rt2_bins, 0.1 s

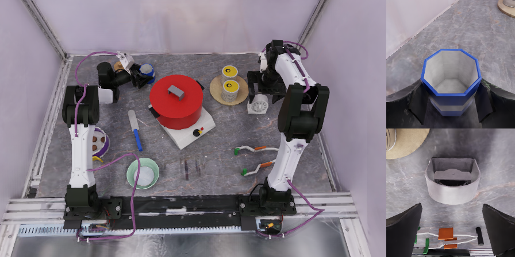R 407 -338 96, 16 1 -99, -4 -100 -2, 87. L 602 153 44, 49 -87 0, -87 -49 -1, 60. Camera -150 -31 903, 47 -2 -88, -2 -100 1

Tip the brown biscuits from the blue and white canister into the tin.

0 128 128 128 128 128 128 0 128 128 130 128 126 127 199
